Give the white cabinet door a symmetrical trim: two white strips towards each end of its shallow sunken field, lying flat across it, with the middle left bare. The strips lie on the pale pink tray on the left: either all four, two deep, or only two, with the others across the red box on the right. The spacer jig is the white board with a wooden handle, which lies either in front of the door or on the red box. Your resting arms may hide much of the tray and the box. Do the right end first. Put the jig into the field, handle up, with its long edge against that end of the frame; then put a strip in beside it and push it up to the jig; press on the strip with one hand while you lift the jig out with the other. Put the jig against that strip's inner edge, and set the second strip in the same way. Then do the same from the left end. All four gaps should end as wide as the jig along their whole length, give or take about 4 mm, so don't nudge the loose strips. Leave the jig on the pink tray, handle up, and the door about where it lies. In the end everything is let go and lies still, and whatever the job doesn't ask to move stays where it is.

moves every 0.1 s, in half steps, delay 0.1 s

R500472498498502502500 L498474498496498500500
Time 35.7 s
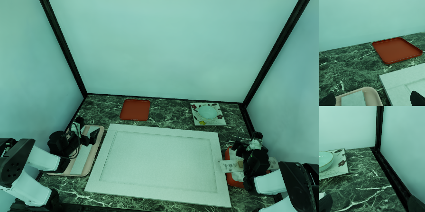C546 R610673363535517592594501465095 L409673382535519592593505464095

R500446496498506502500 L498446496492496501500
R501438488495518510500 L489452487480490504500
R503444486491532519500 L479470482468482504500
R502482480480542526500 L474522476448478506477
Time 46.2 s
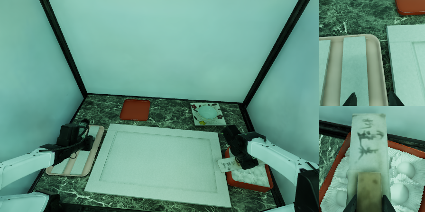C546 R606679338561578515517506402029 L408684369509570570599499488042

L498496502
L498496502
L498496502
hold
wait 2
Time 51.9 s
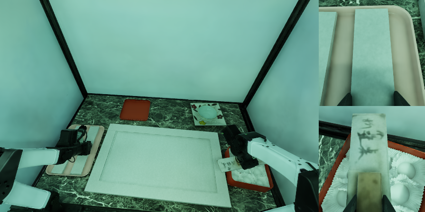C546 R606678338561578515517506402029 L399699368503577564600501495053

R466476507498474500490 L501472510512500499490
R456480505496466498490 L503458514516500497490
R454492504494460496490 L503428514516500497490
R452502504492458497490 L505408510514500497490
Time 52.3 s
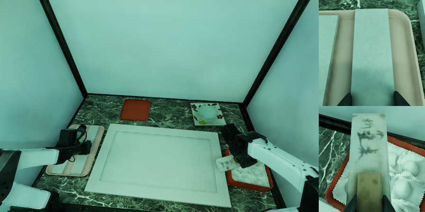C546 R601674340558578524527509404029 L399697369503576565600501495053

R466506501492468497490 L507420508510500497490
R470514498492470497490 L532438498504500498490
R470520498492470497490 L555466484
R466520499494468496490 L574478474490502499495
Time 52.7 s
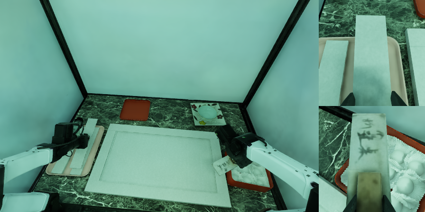C546 R595673341555577531542506410029 L401685372503571571600501494045

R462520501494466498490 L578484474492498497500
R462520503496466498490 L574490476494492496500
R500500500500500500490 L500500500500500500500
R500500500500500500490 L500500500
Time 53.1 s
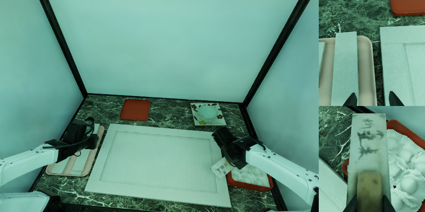C546 R591673341552577538555505416029 L415682369508573568599501488042

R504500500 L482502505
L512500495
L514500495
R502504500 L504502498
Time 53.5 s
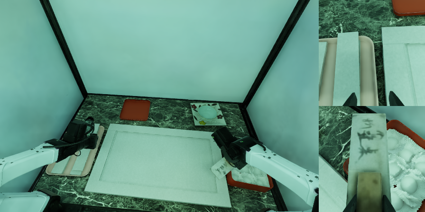C546 R591673341551577538555505417029 L413681369505573568599503490042

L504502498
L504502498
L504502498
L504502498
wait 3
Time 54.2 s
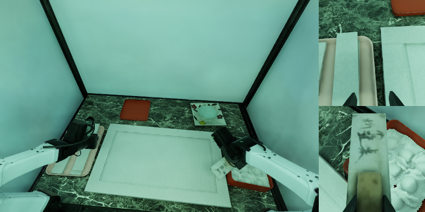C546 R591673341551577538555505416029 L414681369506573569599502489042

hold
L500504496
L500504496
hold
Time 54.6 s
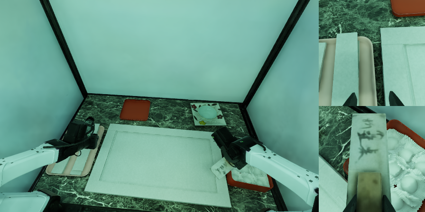C546 R591673341551577538555505416029 L414682369506572569599502489042

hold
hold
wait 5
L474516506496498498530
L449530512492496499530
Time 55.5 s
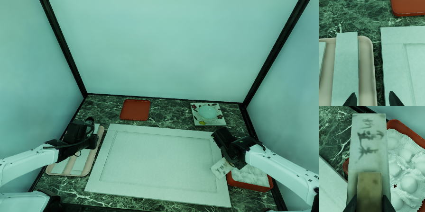C546 R591673341552577538555505416029 L414682369506572569599502490048

L443536514492494499518
L437546517490496501500
L453548514490500501500
L455546515492502501500
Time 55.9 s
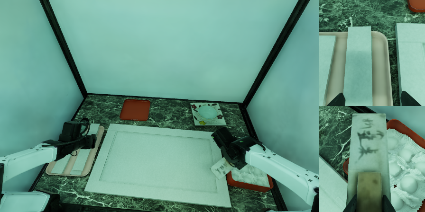C546 R591673341552577538555505416029 L405686370503575566600500495072

L469532512
L483530509
L492530507
L492534507
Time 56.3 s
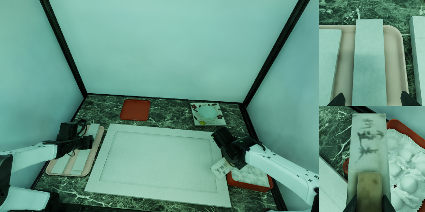C546 R591673341552577538555505416029 L401691372503577564600500496072

L490532505
L491522509
L493516509
L492516507
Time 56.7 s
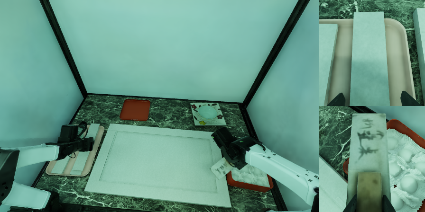C546 R591673341552577538555505416029 L400695372503577564600500495072

L494518504
L492520503
L492520503
L492520503
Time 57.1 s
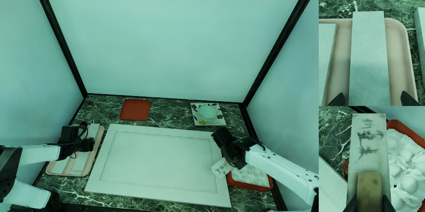C546 R591673341552577538555505416029 L400697372504576565600500495072

L492516503
L494512502
L492508503
L492508501
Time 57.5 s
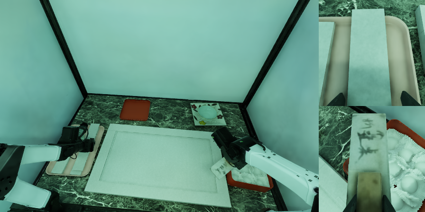C546 R591673341551577538555505416029 L400698372504576565600500495072

L494510500
L492510499
L494510498
L496506498
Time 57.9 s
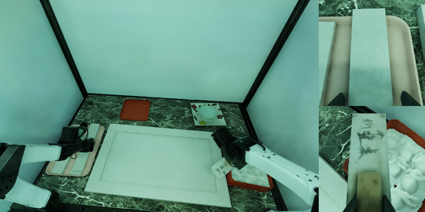C546 R591673341551577538555505416029 L400699372504576564600500495072

hold
hold
hold
hold
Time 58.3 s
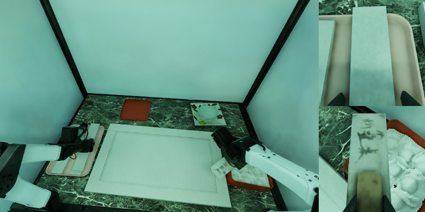C546 R591673341551577538555505416029 L399699372504577564600500494072

L500502500
hold
L500504500
hold
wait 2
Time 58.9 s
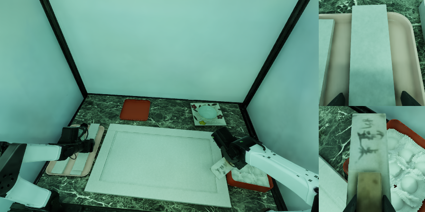C546 R591673341551577538555505416029 L399700372504577564600500494072

hold
hold
L500500500500498500476
L500500500500498500476
L500500500500498500485
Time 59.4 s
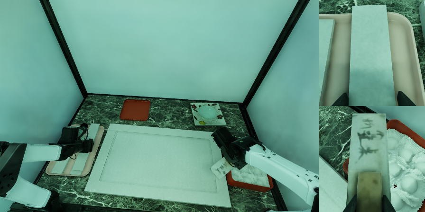C546 R591673341551577538555505416029 L399700372504577564600500494058

L500500500500498500495
L500500500500498500495
L500500500500500500495
L500500500500500500505
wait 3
L502496500
L500494502
L500492502502500500500
L498490504
L500490504
L500490504
L500490504
L500490504
L500490504
L500490504
L500490504
L500490504
L502490504
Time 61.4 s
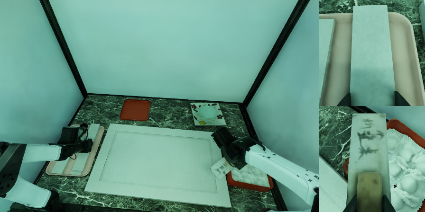C546 R591673341552577538555505416029 L399700372504577564600500494053

L500492506
L501492508
L501494508
L501494508
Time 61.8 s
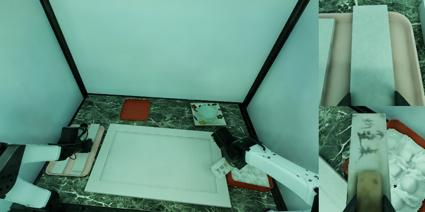C546 R591673341552577538555505416029 L399699372504577564600500494053

L501494508
L500494506
L500496504
hold
hold
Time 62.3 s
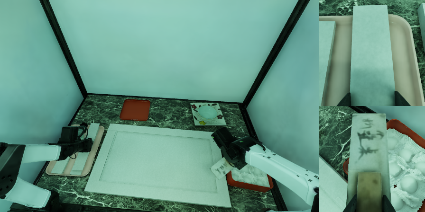C546 R591673341552577538555505416029 L399699372504577564600500494053

R490500503500490500490 L500492504504500500500
R478502504498482500490 L500486506506500500500
R466504507498474498490 L501476510510500499500
R459502509500468500490 L501468512514500499500
R449500510500464500490 L501462512516500499500
R449500510500462502490 L501460512516500499500
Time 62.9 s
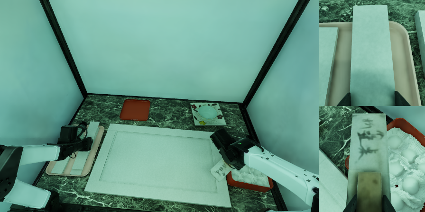C546 R588675342550577540561502421029 L400696373504574567600500494053

R447496512500462504490 L506442506510500499500
R447494512502462504490 L510428501
R457492509502470504490 L508442497
R461492509502472504490 L535464487
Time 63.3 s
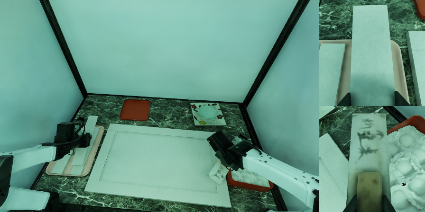C546 R583676343544577546573500431029 L400685376505568573600499494053

R463492509502474504490 L558500469486500501500
R460492507502472504490 L577516462482500503500
R456494507502470504490 L578510466486496503500
R454494508502470506490 L572506474490492503500
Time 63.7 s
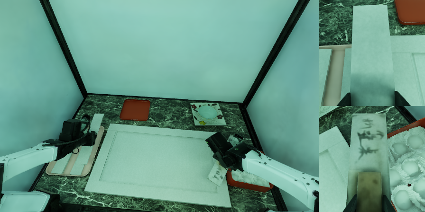C546 R580677343539578549579499439029 L411681373508569572599499490053

R455492510502470506490 L568510475490490503500
R455492510504470506490 L568516477488490505500
R455492510504470506490 L566524475488490505500
R455492510504470506490 L566524475488490507500
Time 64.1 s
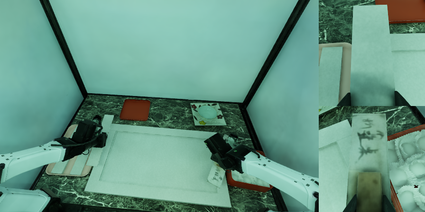C546 R576678344534579552585498448029 L426680370510571570599498488053

R453492510504470506490 L566522475490488507500
R453492510504470506490 L566520477490488507500
R453494510504470506490 L564518477490488507500
R453496510504470506490 L562520477491490509500
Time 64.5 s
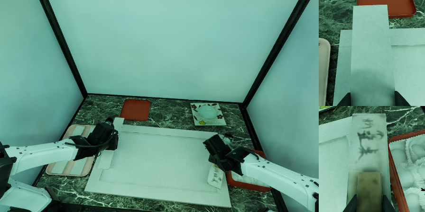C546 R573679344529579554590497457029 L441681367511573568599496487053

R453496510504470506490 L562522475493490511500
R453498510505470508490 L562524475493490511500
R453498510505470508490 L562524475493492511500
R455500512505470508490 L560522475493492513500
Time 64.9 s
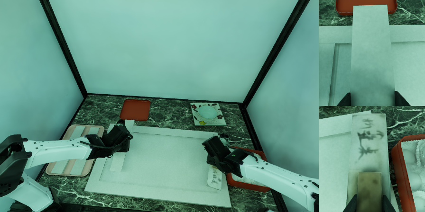C546 R569681344523580556594496467029 L455681364512574566599495487053

R453500512505470508490 L558522477493492513500
R455506512505472508490 L560522475493492513500
R457510509505474508490 L560524475493492515500
R459516509504476506490 L558526473493492515500
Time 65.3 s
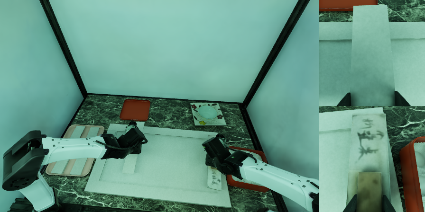C546 R567683345517580557597496476029 L470681361513576564599494487053

R461518509504478506490 L558526473493494517500
R463520511504480506490 L556528474493494517500
R465520511505482508490 L554528476495494516500
R467518511505486508490 L554528476495494516500
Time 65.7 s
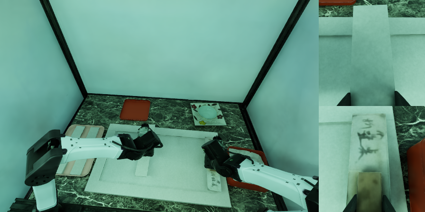C546 R565688345514581557598495482029 L485682358514578561599492487053

R469518510507488508490 L552528474495496518500
R471518512507490508490 L552528474495496518500
R471512510507490508490 L550538474495496518500
R471504512507490510490 L542546477496496520500
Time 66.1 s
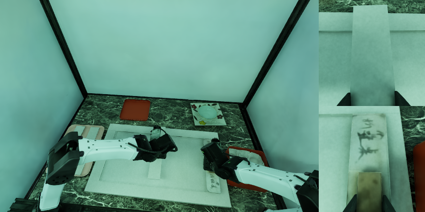C546 R565692344513581557599495484029 L499682355515579559599491487053

R471496512507492510490 L531552480496496520500
R473494510507492510490 L509548485498496522500
R475496510505492508490 L489550489500496520500
R477498508505492508490 L477552494502496520500
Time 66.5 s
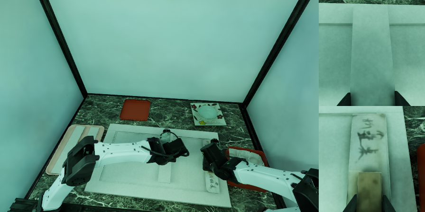C546 R564693345512580558599496484029 L509686353514581557599492487053

R477498508504492506490 L476554496501496518500
R477498508504492506490 L476558496501498518500
R477496508504492506490 L478554496503498516500
R479498508504492506490 L478550496503498516500
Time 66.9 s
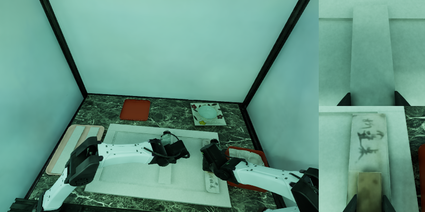C546 R564694345512580558599496484029 L509689352512581557599493488053

R478500506504494506490 L476550496503498516500
R478502506502494506490 L472554496503498518500
R478502506502494506490 L471556494503500518500
R480504504502494506490 L469558494501500518500
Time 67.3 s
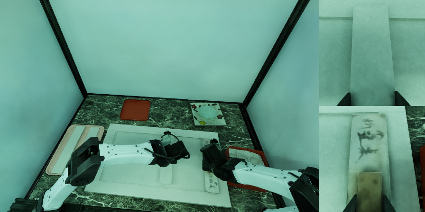C546 R564694346512580559599497484029 L510690353513581557599492489053

R480506502502494506490 L469556494503500518500
R482506501500494506490 L472550496503500518500
R482506499500494504490 L472546496503500518500
R482504499498492504490 L472542496501498518500
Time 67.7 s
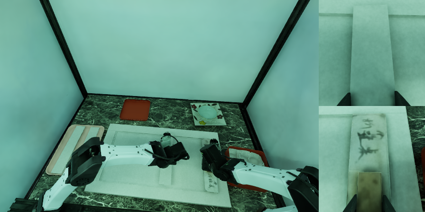C546 R564695346511579560599498484029 L509693353514581557599491489053

R482504497498492504490 L471542494502498520500
R484504497498492504490 L469542494502498520500
R484504497498492504490 L471538494501500518500
R484504497498494504490 L475524494501500514500
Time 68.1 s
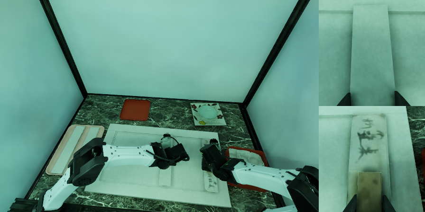C546 R564695346511579560599498484029 L508696352511581558599495489053

R486504497498494504490 L484508497501500508500
R488504497498494502490 L494498500
R492502497
R496502496
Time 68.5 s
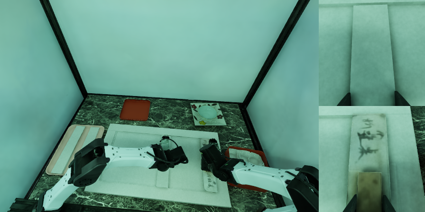C546 R562695347509579561599499487029 L506698352507581558599499489053

hold
R504498500
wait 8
R504498502 L502498504
R506500506 L501498508
R509500507 L501500510
R509500509 L501500512
R511500513 L503500512502500500500
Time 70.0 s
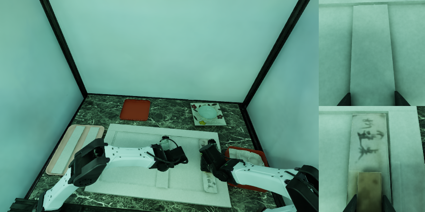C546 R561696346507580560599499488029 L506698352506581558599500489053

R509502513 L503502514
R507506512504502500490 L505502512
R503512508 L507504508504502500500
R500514506506502502490 L507506508
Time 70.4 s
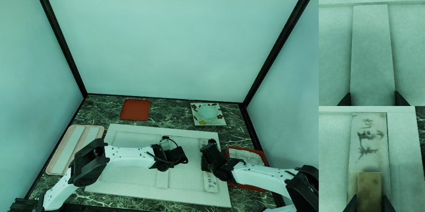C546 R562696346508580560599499489029 L506698352506581558599500489053

R502514506508502501490 L507508508508500499500
R504510504508502499490 L504506506508500499500
R502506504506502500490 L502506506508500499500
R500504504 L498508506
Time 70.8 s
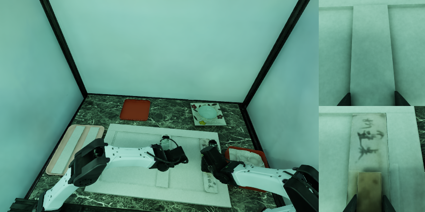C546 R562697347507578563599500488029 L506698353507580559599500489053

R500502504 L498510504
R500502504 L498508504
R500502504 L500506504
R500502504 L500508504
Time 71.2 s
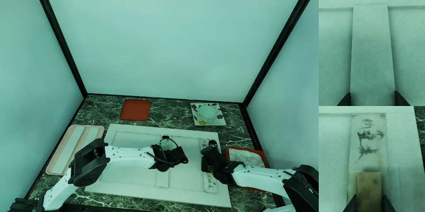C546 R563697347508577563599500488029 L506698353507580560599500489053

L498508504
L498506502
L498506500
L500504500
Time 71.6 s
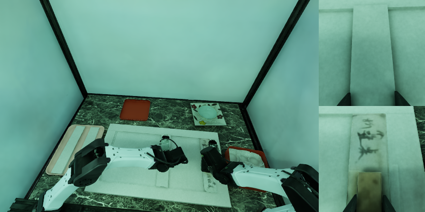C546 R563697347508577564599500488029 L506698353507579561599500489053

hold
hold
hold
hold
